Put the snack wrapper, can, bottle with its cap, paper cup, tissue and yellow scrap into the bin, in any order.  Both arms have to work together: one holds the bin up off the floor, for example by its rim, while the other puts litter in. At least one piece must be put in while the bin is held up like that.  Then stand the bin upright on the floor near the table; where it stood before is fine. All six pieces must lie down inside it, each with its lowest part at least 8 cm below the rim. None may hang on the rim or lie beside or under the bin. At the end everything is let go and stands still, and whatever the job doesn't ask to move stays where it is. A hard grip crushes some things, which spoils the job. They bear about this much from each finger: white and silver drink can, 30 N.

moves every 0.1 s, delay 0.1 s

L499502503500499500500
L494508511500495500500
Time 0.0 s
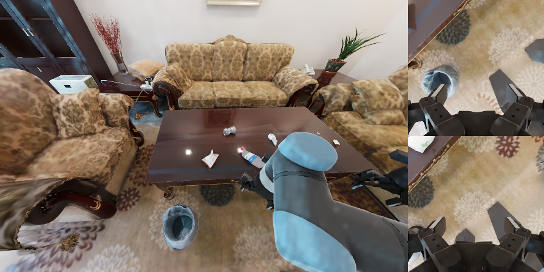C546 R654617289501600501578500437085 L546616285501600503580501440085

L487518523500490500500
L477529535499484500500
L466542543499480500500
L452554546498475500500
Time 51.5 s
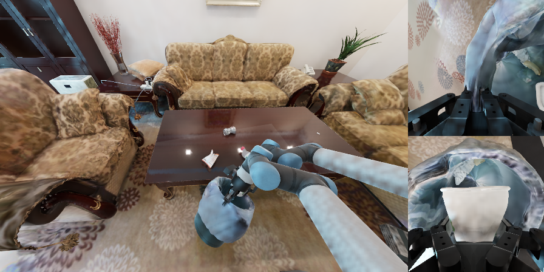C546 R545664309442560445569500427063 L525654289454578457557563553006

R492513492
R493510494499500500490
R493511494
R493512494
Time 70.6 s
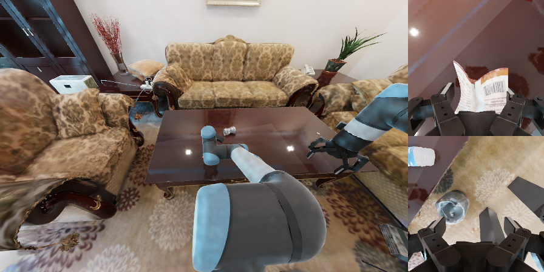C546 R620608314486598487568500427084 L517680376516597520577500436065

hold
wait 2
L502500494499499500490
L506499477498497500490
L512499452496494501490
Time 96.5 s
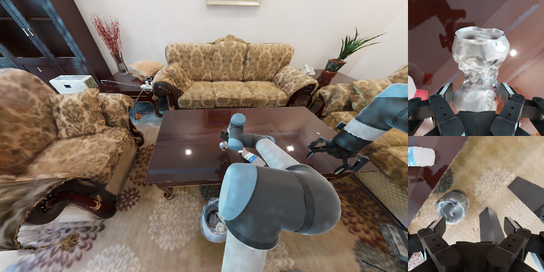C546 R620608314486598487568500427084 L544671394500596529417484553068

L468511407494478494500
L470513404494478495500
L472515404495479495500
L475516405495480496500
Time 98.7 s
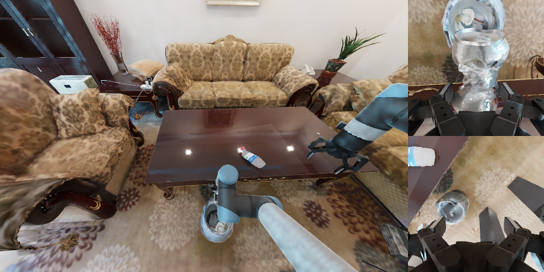C546 R620608314486598487568500427084 L524685316499599514400500498068

L502565501496485498500
L502581495495481498500
L502591487495479498500
L501594478494478498500
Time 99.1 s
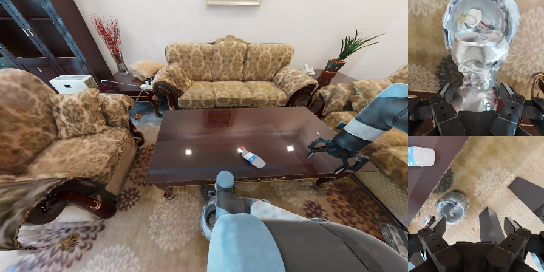C546 R620608314486598487568500427084 L525712315500600509403502476068

L501591469494478498500
L501583464494479499500
L501570463495482499500
L500553468496486500500
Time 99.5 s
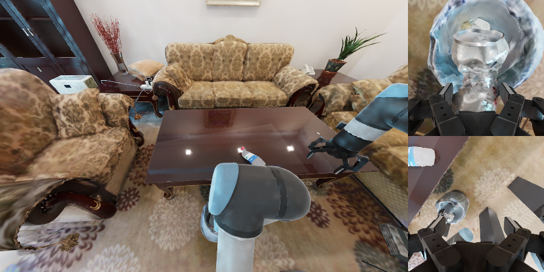C546 R620608314486598487568500427084 L525739305500600503411501454068

L500533478497492500500
L500515489499496500500
L500505496
hold
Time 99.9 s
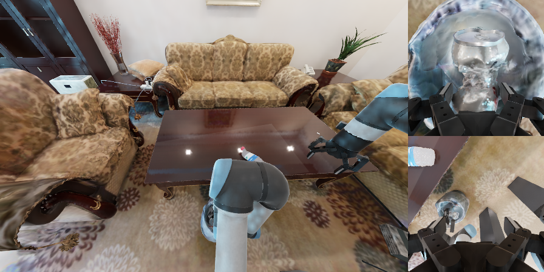C546 R620608314486598487568500427084 L525750299500600500416501445068

L500501498
hold
hold
hold
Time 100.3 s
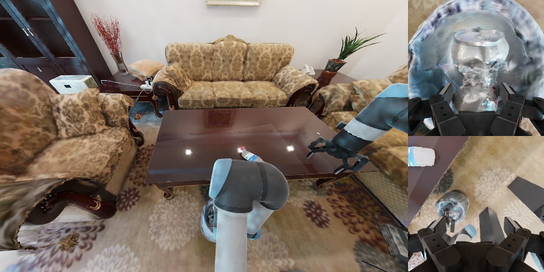C546 R620608314486598487568500427084 L525750298500600500416500445068

hold
L500507500
L500513501
L501516501
L501516502
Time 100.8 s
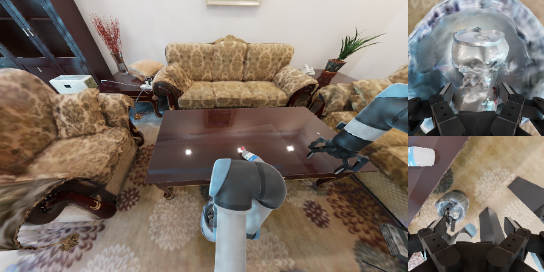C546 R620608314486598487568500427084 L525754298500600500416500445068

L501516502
L501517502500501501500
L501512502
L500512502
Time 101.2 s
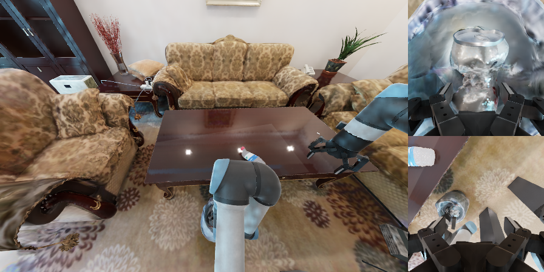C546 R620608314486598487568500427084 L525759298500600500416500445068

L500513503
L500516502
L500512502
L500512502
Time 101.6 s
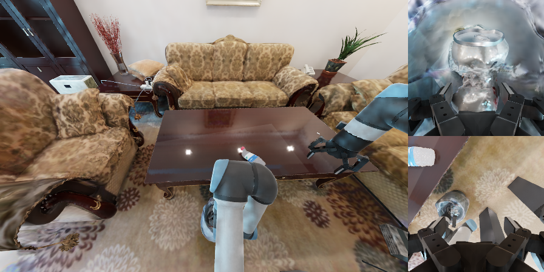C546 R620608314486598487568500427084 L525764298499600499416499446068

L500513502
L500516502
L500512502
L500512502
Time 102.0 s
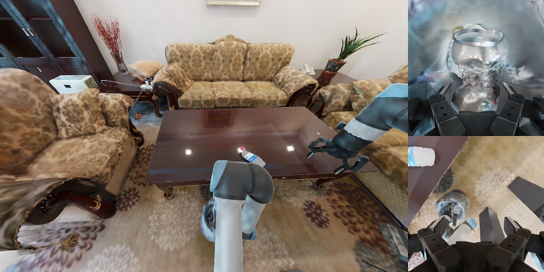C546 R620608314486598487568500427084 L525768298499600500416499446068

L500513502
L500517502
L500512502
L500512502
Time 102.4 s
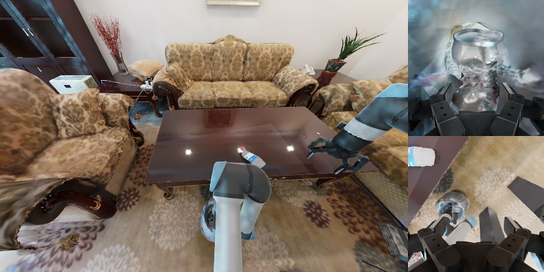C546 R620608314486598487568500427084 L525774298499600500416499446068

L500513502
L500517502
L500512502
L500512502
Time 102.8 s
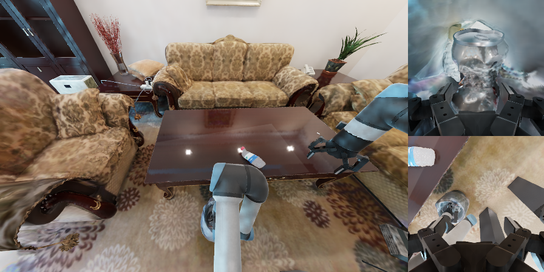C546 R620608314486598487568500427084 L525778298499600500416499446068

L500513502
L500516502
L500509502500500500516
L500503502500500500516
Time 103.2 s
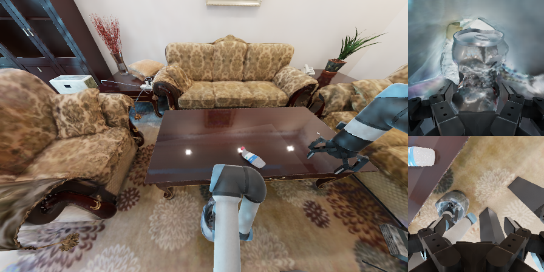C546 R620608314486598487568500427084 L525783298499600499416499446069

L500499502500500500515
L500499503
L500487503
L500475502
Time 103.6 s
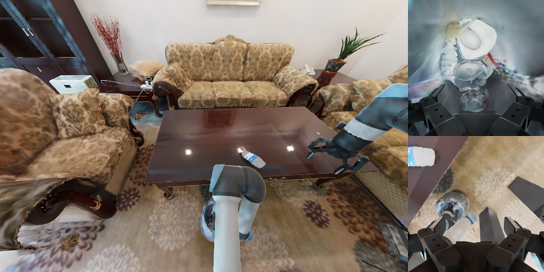C546 R620608314486598487568500427084 L525782298499600499416499446084

L500455502
L500445501
L500435502
L500435501
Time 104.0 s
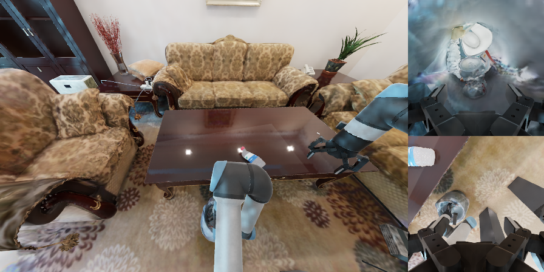C546 R620608314486598487568500427084 L525767298499600499416499446084

L500434502502500500500
L500435501504499500500
L500434501509498499500
L500434501512498499500
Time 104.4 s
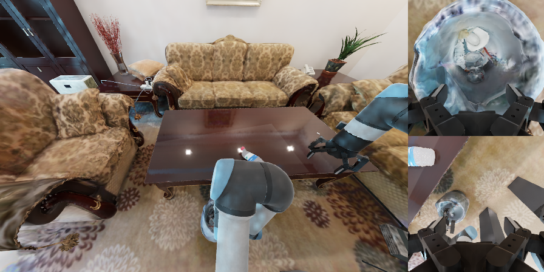C546 R620608314486598487568500427084 L525741299500600504417502445084

L500434501514498499500
L500435502514498500500
L505436506515498500500
L510436511515498500500
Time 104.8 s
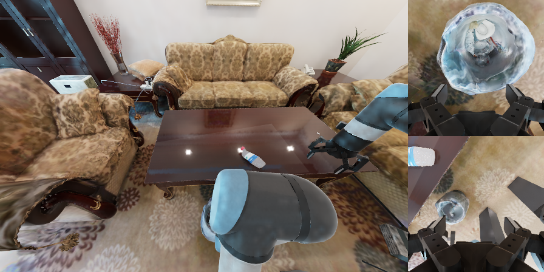C546 R620608314486598487568500427084 L525718299500598521418512444084

L519442518515498500500
L525448524515497499500
L526463523512498500500
L522473520509498500500
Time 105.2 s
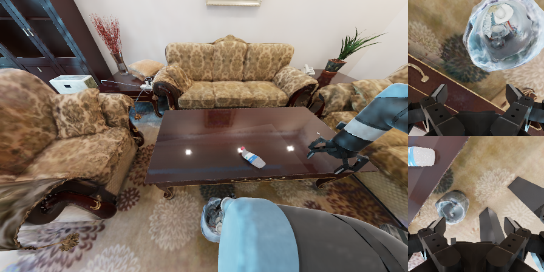C546 R620608314486598487568500427084 L533699307500592539420523445084

L512487511505499500500
L505494505
hold
hold
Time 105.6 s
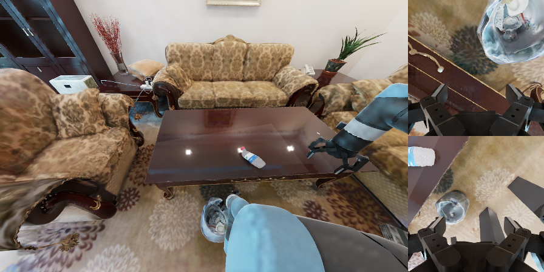C546 R620608314486598487568500427084 L536696310500590543421526445084

hold
L503500505
L513498521
L528495542
L544489562
L559483573
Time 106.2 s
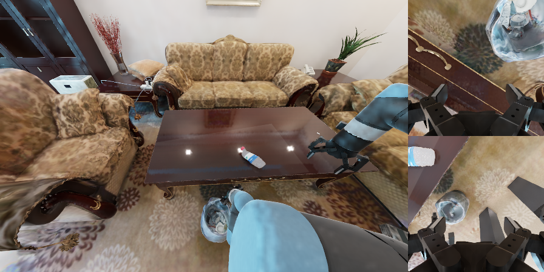C546 R620608314486598487568500427084 L545694322500590543421526445084

L571475579
L580469576
L583463569
L582461558
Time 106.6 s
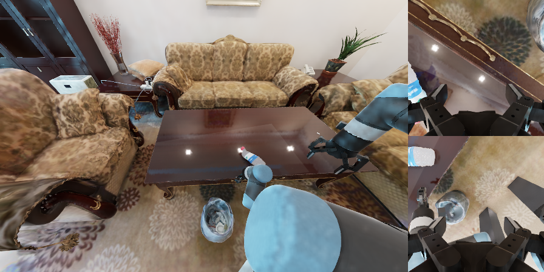C546 R620608314486598487568500427084 L572683350500590543421526445084

L574462546
L559468532
L538479519
L517491508
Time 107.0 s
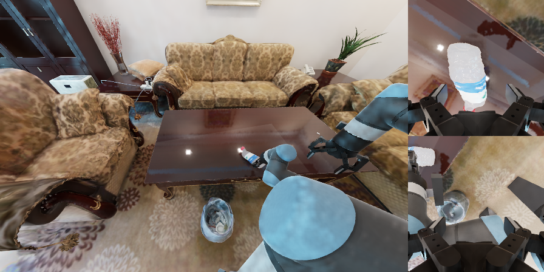C546 R620608314486598487568500427084 L594671363500590543421526445084

L505499502
hold
hold
hold
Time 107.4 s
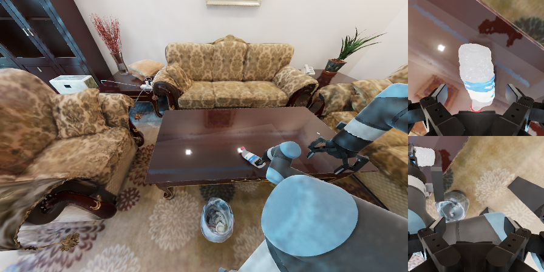C546 R620608314486598487568500427084 L595670363500590543421526445084

hold
hold
hold
L500506503
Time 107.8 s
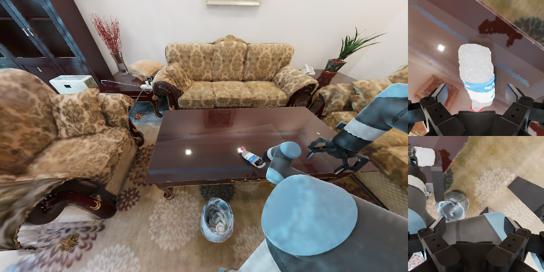C546 R620608314486598487568500427084 L595671363500590543421526445084

L501511506
L501512507
L501512506
L500513506
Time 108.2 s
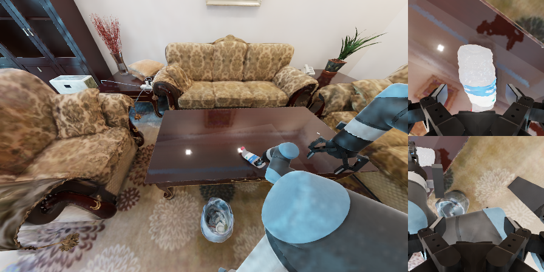C546 R620608314486598487568500427084 L596674365499590543421525445084

L500513506
L501513506
L502513506
L502514506
